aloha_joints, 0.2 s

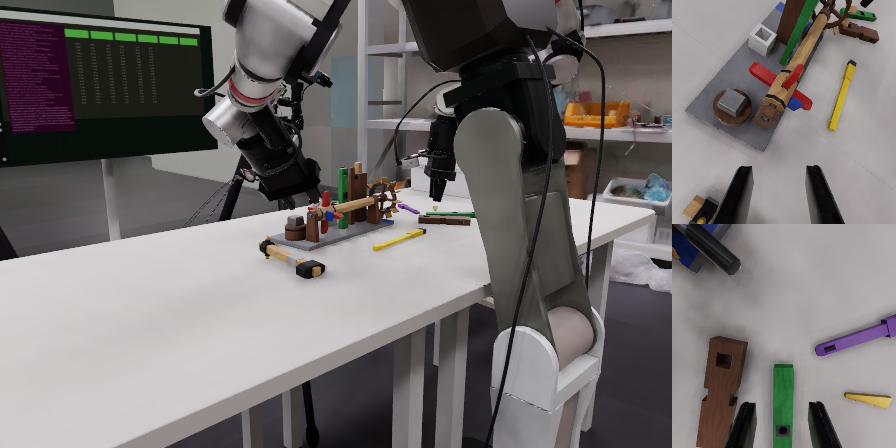R joints -11 -50 24 -99 136 -62 67, 245 -303 58, 9 10 -99, 74 -68 0, 39. L joints 0 44 -17 -105 -104 -51 -41, 214 173 114, 16 -64 -75, -79 -54 30, 39. Camera -592 821 316, 72 -66 -24, -68 -74 0
[-0.002, 0.762, -0.294, -1.839, -1.817, -0.890, -0.724, 0.45, -0.200, -0.868, 0.415, -1.726, 2.374, -1.090, 1.168, 0.45]

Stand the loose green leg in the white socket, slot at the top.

[0.008, 0.764, -0.309, -1.943, -2.041, -0.934, -1.067, 0.47, -0.043, -0.939, 0.339, -1.765, 2.238, -0.889, 1.033, 0.47]
